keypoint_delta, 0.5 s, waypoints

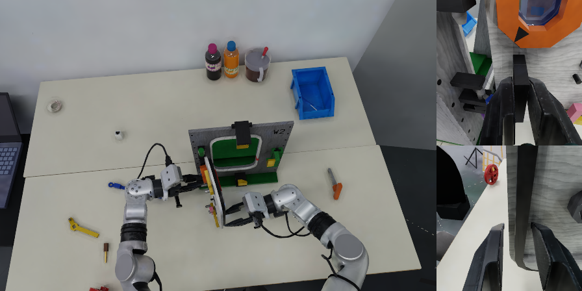R 4 860 206, -93 25 -27, -28 1 96, 23. L -67 848 309, 93 26 27, 27 1 -96, 10. Camera 1017, -2 90 44, 100 2 0

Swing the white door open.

R517493504499499498498499507 L500500500498500510503500490
